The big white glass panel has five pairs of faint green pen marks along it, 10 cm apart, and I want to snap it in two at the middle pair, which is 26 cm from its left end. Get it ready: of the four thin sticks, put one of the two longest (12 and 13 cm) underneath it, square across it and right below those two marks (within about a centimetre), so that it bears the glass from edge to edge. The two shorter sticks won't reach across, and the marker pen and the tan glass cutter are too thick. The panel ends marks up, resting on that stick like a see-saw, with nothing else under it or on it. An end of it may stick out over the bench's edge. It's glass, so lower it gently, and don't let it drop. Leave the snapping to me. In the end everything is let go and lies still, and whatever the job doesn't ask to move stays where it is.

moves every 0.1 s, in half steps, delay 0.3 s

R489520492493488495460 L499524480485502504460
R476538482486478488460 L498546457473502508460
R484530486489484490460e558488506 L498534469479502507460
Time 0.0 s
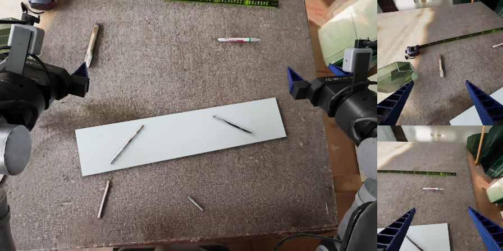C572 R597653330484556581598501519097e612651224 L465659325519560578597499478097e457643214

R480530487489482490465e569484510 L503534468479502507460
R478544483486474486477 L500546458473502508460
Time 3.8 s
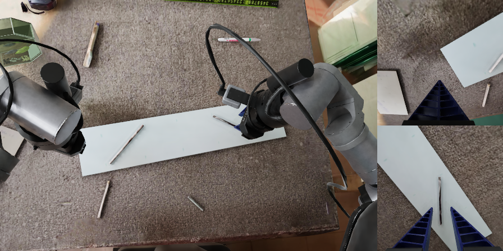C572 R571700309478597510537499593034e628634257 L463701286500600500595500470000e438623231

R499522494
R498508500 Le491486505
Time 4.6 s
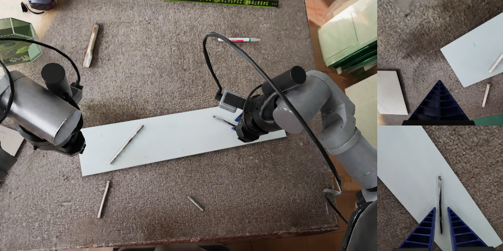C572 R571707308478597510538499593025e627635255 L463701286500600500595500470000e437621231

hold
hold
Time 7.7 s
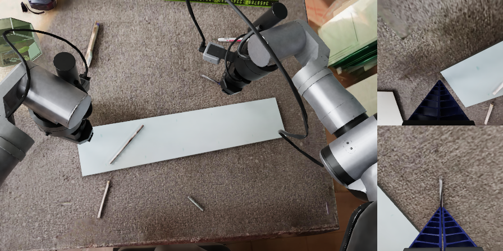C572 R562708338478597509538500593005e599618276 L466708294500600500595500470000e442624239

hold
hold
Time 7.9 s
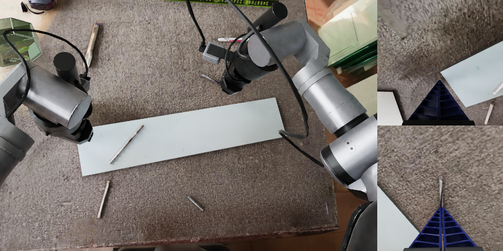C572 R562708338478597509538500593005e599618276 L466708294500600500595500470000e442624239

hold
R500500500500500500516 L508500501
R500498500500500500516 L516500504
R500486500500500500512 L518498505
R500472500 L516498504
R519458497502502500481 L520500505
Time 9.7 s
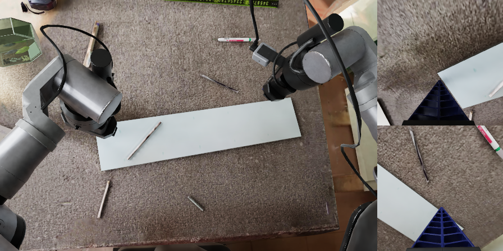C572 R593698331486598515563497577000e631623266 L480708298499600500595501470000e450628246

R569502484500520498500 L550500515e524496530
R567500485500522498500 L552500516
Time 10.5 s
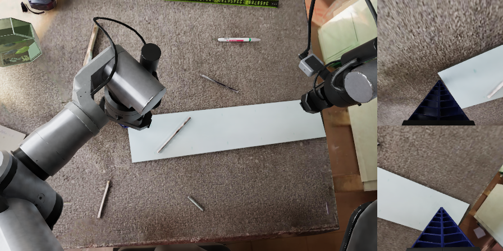C572 R622698324497598519584493553000e646622254 L501708304500600500595500470000e463630257

R569502484502522498500e518502470 L553498514e532490527
R569502484502522498500e516502470 L552498516
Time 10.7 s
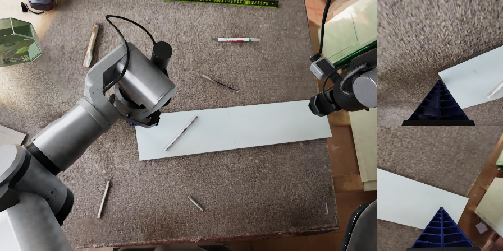C572 R629698322499598519588492547000e649621251 L505708306499600500595500470000e467630259

R569502484500522498500 L551500513
R571502484501522496500 L551500513
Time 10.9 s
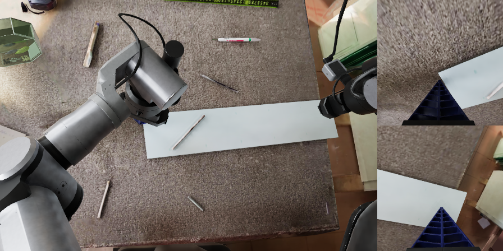C572 R637699320502598520591491540000e651621248 L510708307499600500595500470000e470629262

R571502484501524496500 L550500515
R571502484500522498500 L552498516
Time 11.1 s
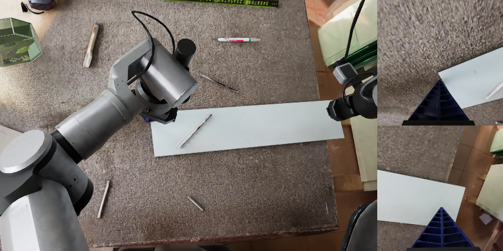C572 R644699318504598519594490533000e653621246 L515708309500600500595500470000e475629264

R573500484502522498500 L545498513
R573502482503524496500 L537498511
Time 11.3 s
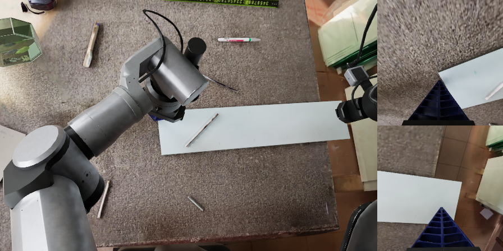C572 R652699316508598519597488523000e655620243 L522708310499600499595500470000e480628266

R569502484501522496500 L531500511
R542500492500512498500 L521500507
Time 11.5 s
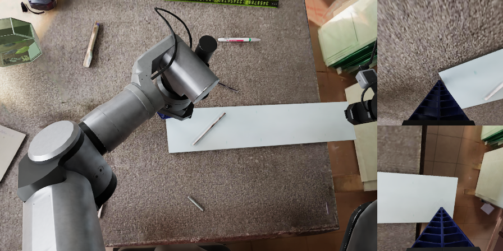C572 R658699315509598519598487517000e656619242 L525708311500600499595500470000e483628267

R514500500 L518500505e508486511
L518500505e508486511
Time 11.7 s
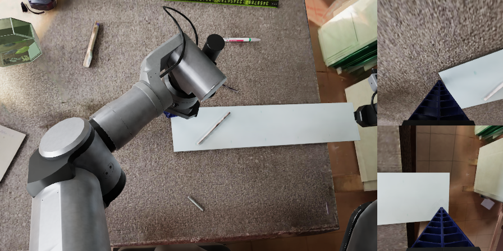C572 R665700313512598518599486509000e657618241 L528708312499600499595500470000e486627268

L505486505
L492476501
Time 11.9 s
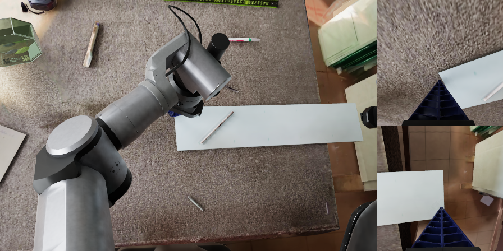C572 R667699313513597518599485508000e658618240 L530708313500600499595500470000e488626269

L490470497
L495472491
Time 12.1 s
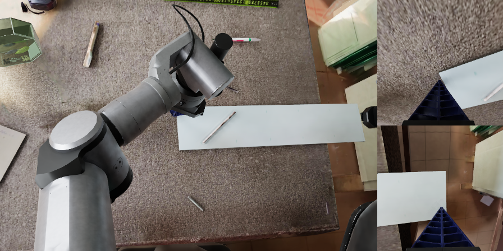C572 R667699313513597518599485507000e658618240 L530708313500600499595500470000e488625270

L499478490
L499482492
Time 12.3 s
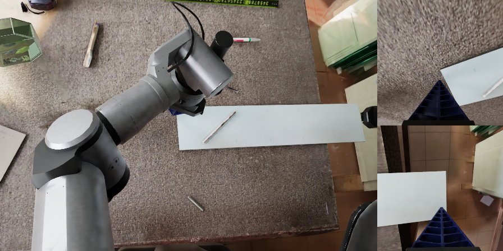C572 R667700313513597518599485507000e658618240 L529704313500600500595500470000e486625270

L499484492e485486508
L499486494e483484508
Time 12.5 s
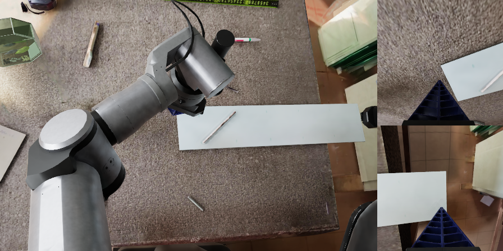C572 R667700313513597518599485507000e658618240 L529702312500600500595500470000e484624270

L496486499
L501488496
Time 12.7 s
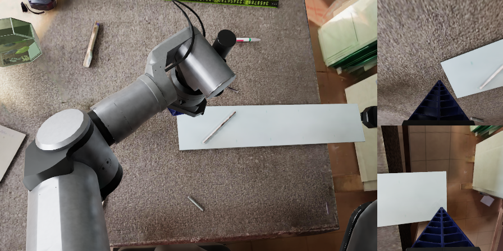C572 R667700313513597518599486507000e658618240 L529701311500600499595500470000e483623271

L499488496
L499490496
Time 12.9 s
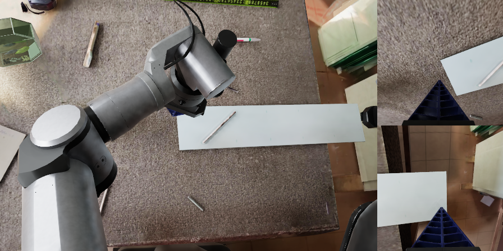C572 R667700313513597518599486507000e658618240 L529700310500600500595500470000e482622271

L498494500
Le493490505
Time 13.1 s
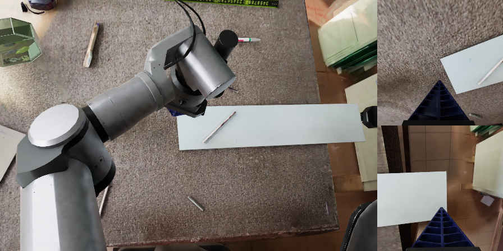C572 R667700313513597518599486507000e658618240 L529699310500600500595500470000e482622271

Le495490505
hold
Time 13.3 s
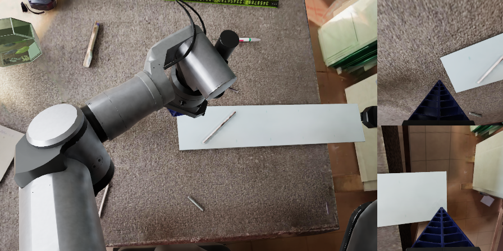C572 R667700313513597518599486507000e658618240 L529698310500600500595500470000e481622271

hold
hold
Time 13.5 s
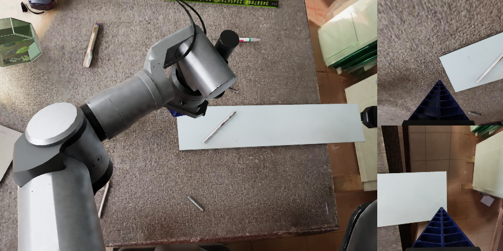C572 R667700313513597518599486507000e658618240 L529698310500600500595500470000e481621272

L516500486507510495524
L532502472516522490524
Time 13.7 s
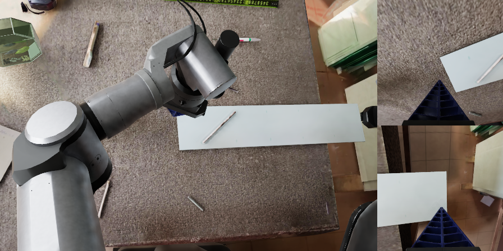C572 R667700313513597518599486507000e658618240 L529698310500600501595500469003e480621271

L540504461518528488517
L540502461516526490500
L540500461516526490500
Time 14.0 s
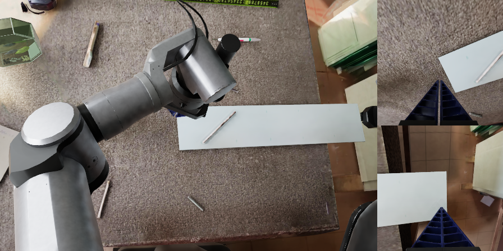C572 R667700313513597518599486507000e658618240 L532698308503600505593499463020e478622270

L540502461516528488500
L540502461516528488500
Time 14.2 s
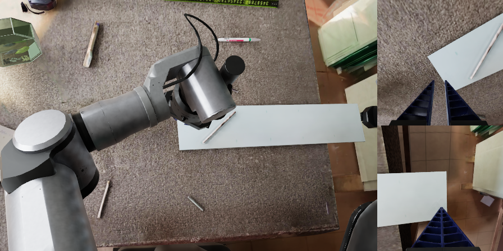C572 R667700313513597518599486507000e658618240 L535698304507599511589498455022e475624268

L540502461518526490500
L539508465516526490500
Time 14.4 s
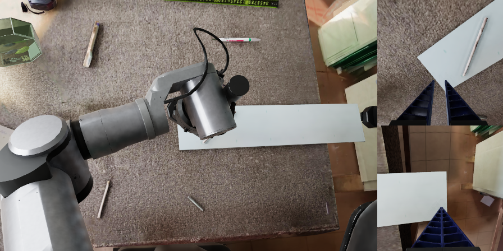C572 R667700313513597518599486507000e658618240 L541698300514598517583498444022e473626265

L537514469513522492500
L525514481509516495500
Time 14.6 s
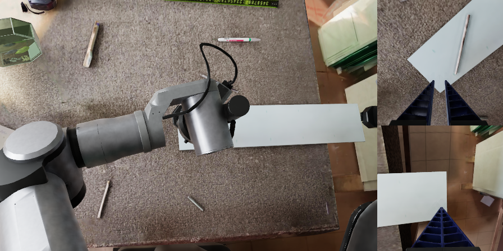C572 R667700313513597518599486507000e658618240 L544698298518596521579499439022e472627264

L518518490503508496500
L510520501
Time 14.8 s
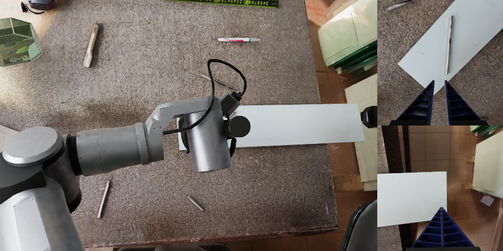C572 R667700313513597518599486507000e658618240 L548700295523594525573500431022e471629262

L506520503
L508516501
